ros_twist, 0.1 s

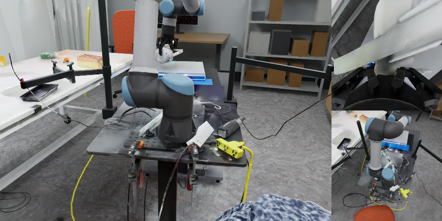R 596 -163 204, 1 13 -99, 19 -97 -12, 51. Camera -928 379 534, 87 -31 -39, -34 -94 0

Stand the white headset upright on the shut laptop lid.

twist: {linear: {x: 0.025, y: 0.023, z: -0.004}, angular: {x: 0.01, y: 0.02, z: -0.03}}
gripper: {position: 0.011}
